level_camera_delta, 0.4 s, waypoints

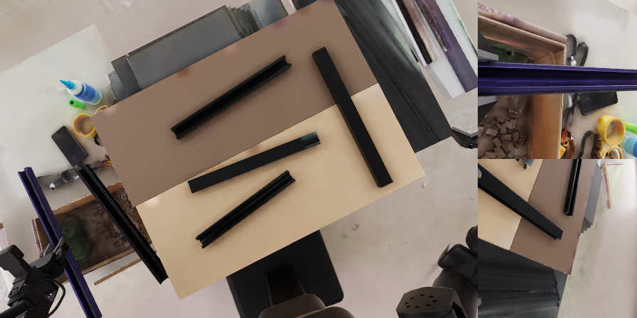R 491 702 144, -63 58 52, 64 0 77, 107. L -582 924 -228, -23 86 45, 89 0 46, 37. Camera 919, -3 100 4, 100 3 0

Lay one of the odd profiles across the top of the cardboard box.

L500500501500500500526
